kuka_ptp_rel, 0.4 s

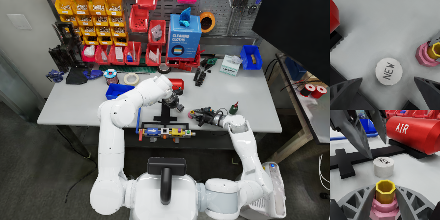R joints 116 41 -115 -80 36 11 55, 544 -146 39, 47 82 -34, 87 -50 0, 23. L joints -32 -88 55 -66 -128 37 -20, 574 -52 56, 28 -32 -91, -76 -65 0, 70. Camera -143 2 1061, 56 2 -83, 5 -100 1

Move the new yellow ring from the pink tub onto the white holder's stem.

R: PTP_REL {A1 0.01, A2 -0.13, A3 0.12, A4 -0.27, A5 0.12, A6 0.15, A7 -0.12}
R: GRIP(0.3)
L: PTP_REL {A1 -0.27, A2 0.38, A3 0.03, A4 -0.55, A5 -0.06, A6 -0.14, A7 0.20}
L: GRIP(70.4)
